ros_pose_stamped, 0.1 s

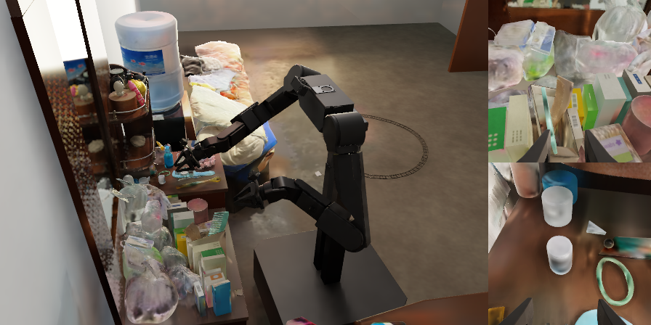R 652 -257 63, 88 4 -47, 5 -100 1, 42. L 481 148 158, 93 -17 -31, -16 -98 6, 23. Base. Camera 793 1466 1254, -21 -80 -56, -97 25 0
right_pose: {position: {x: 0.6515, y: -0.2568, z: 0.0632}, orientation: {x: -0.857, y: -0.026, z: -0.514, w: 0.009}}
right_gripper: {position: 0.0416}
left_pose: {position: {x: 0.4809, y: 0.1484, z: 0.1585}, orientation: {x: 0.808, y: -0.050, z: 0.583, w: 0.071}}
left_gripper: {position: 0.0226}
base: {forward: 0.0000, left: 0.0000, turn_left: 0.000}

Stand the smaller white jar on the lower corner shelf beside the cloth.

right_pose: {position: {x: 0.6554, y: -0.2560, z: 0.0624}, orientation: {x: -0.857, y: -0.023, z: -0.515, w: 0.009}}
right_gripper: {position: 0.0409}
left_pose: {position: {x: 0.4811, y: 0.1486, z: 0.1587}, orientation: {x: 0.808, y: -0.049, z: 0.583, w: 0.071}}
left_gripper: {position: 0.0228}
